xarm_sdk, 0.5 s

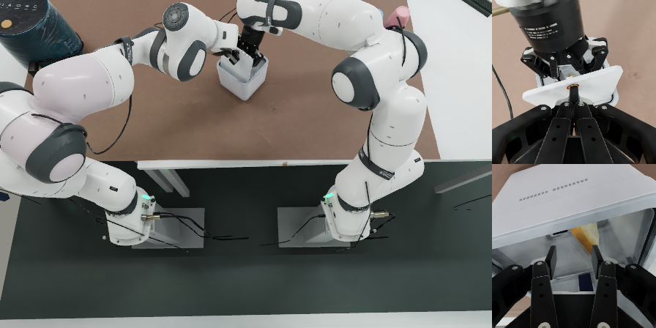R 465 -22 102, -34 29 -89, -80 -58 12, 45. L 435 1 217, 35 -38 -86, -82 -56 -9, 0. Camera -245 -24 1122, 31 -1 -95, -2 -100 0
right.set_servo_cartesian([465.3, -21.9, 101.6, 172.6, 25.7, -57.3])
right.set_gripper_position(440)
left.set_servo_cartesian([435.3, 1.4, 217.2, -174.2, -30.3, -58.7])
left.set_gripper_position(0)

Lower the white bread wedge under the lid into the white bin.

right.set_servo_cartesian([461.8, -75.1, 192.0, 172.3, 25.8, -57.2])
right.set_gripper_position(434)
left.set_servo_cartesian([435.1, 1.6, 216.9, -174.2, -30.4, -58.7])
